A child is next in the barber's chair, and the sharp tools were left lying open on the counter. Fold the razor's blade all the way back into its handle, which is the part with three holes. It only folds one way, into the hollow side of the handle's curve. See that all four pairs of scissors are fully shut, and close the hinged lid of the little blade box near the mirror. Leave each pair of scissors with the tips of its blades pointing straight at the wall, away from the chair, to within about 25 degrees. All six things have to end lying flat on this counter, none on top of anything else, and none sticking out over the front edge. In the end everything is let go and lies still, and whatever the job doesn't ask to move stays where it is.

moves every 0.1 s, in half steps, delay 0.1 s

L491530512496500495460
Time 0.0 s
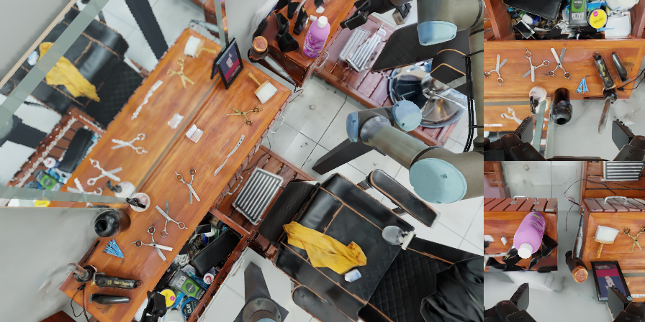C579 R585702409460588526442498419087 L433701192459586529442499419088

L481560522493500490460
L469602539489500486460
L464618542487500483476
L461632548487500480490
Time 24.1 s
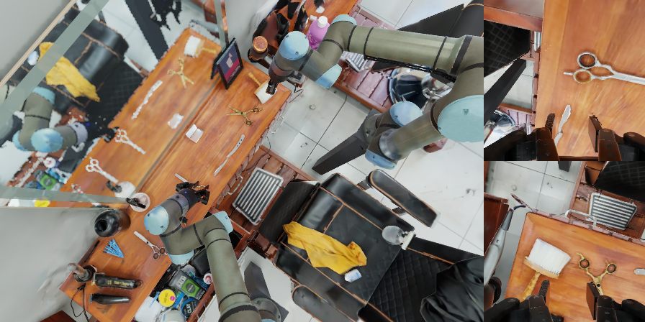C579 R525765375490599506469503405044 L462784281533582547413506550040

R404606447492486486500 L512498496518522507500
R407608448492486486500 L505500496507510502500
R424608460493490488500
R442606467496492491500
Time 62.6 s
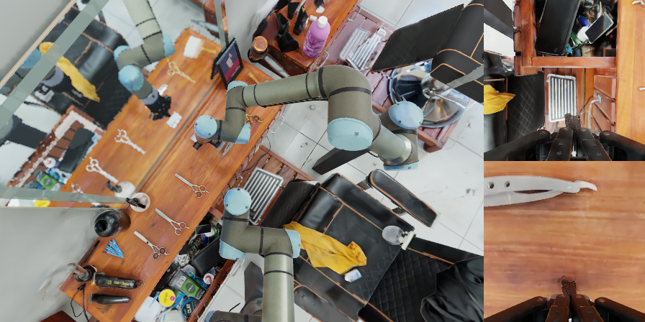C579 R459804335483598512442500418008 L497776260499600500418500557009

R600400489507500512540 L500500500500500500540
R613390497508500514540 L500500500500500500540
R612392498508500514540 L500500500500500500540
R606400497510500513532 L500500500500500500537
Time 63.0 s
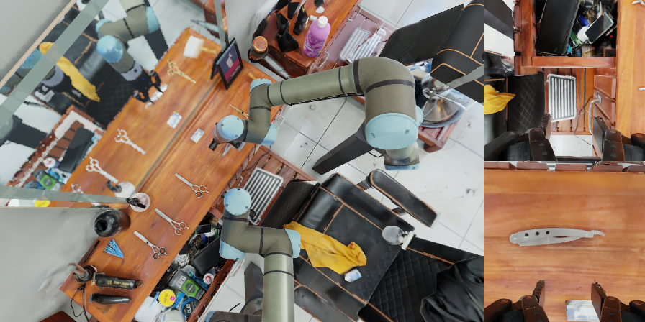C579 R478787333477596516442500418062 L497776260499600500418500557057

R596408497509500511519 L500500500500500500525
R573428497507500510505 L500500500500500500513
R556442497505500506500
R529470498
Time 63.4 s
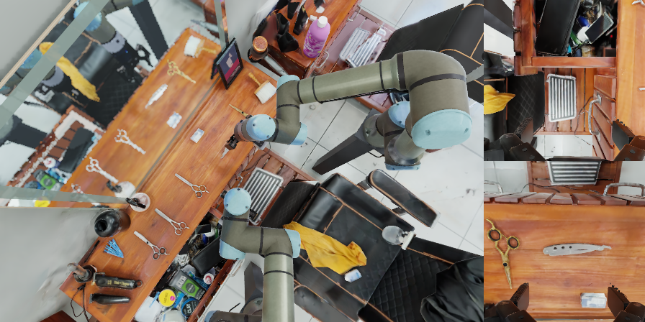C579 R494772332471593521442500418087 L497776260499600500418500557088

R513486500
hold
hold
hold
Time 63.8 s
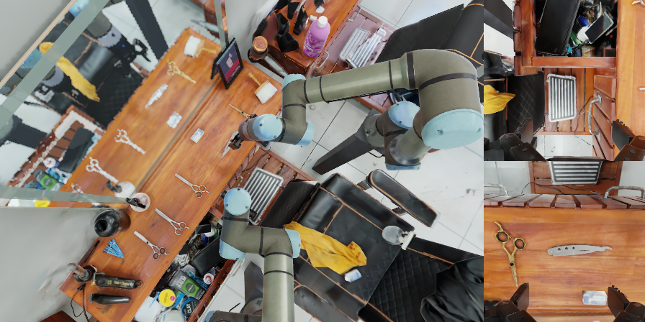C579 R497769332470593522442500418087 L497776260499600500418500557088

hold
hold
hold
hold
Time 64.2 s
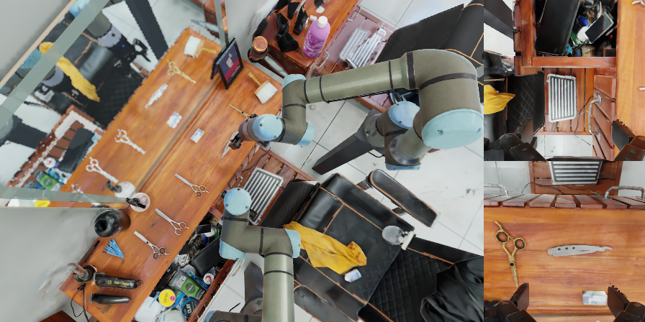C579 R497769332470593522442500418087 L497776260499600500418500557088

hold
hold
hold
hold
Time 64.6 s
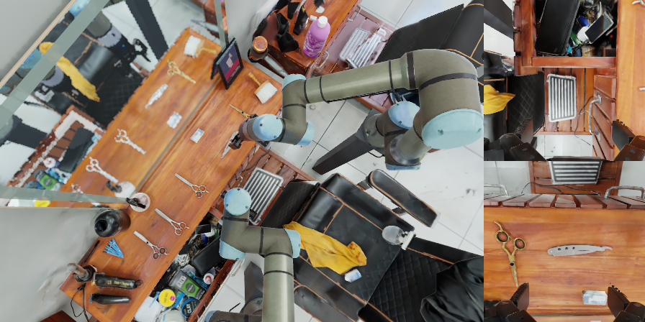C579 R497769332470593522442500418087 L497776260499600500418500557088

hold
hold
hold
hold
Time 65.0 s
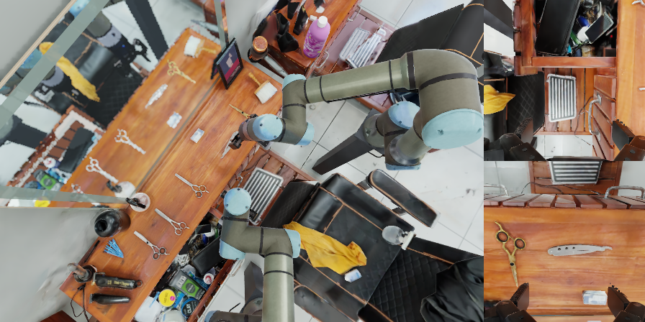C579 R497769332470593522442500418087 L497776260499600500418500557088

done
